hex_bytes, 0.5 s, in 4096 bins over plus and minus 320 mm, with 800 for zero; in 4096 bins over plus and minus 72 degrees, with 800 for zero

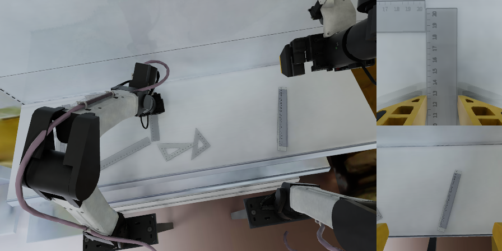R 238 402 310, -5 88 46, 99 -1 14, 94. L -167 697 366, -4 92 40, 99 -2 16, 26. Camera 711, -5 92 38, 100 6 0

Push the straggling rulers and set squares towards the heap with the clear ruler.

8008008008008008000007F66A9814801800801C5A
